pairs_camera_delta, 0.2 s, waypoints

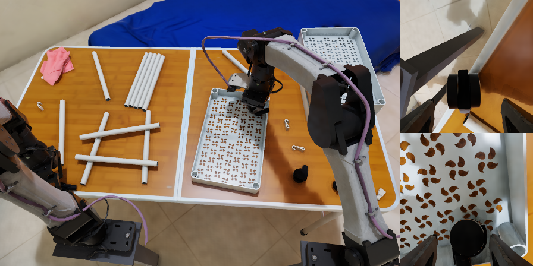R 173 -88 824, 6 50 87, 46 -79 42, 44. L -396 139 737, 19 74 64, -33 -57 76, 58. Camera 731, -5 -50 -87

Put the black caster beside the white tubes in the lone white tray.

R: position x=+64 y=+48 z=-77 rotation rx=-0.3 ry=-0.1 rz=+0.1 grip=-1 | L: position x=+0 y=+13 z=+7 rotation rx=-1.1 ry=-0.3 rz=-0.4 grip=-1
